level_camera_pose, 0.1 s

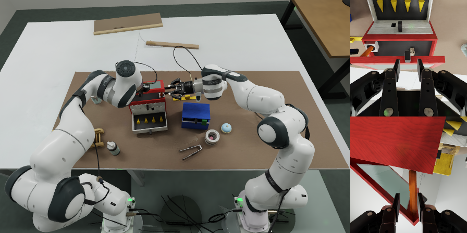R -58 903 717, -98 21 1, 4 21 -98, 30. L -201 819 639, -5 92 39, -99 -1 -13, 33. Camera 1130, -1 86 51, 100 1 0
R485726429402521501504521402030 L450705410495592539401499487033

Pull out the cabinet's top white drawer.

R495724426402522499505519402030 L450704411494592539401499487034
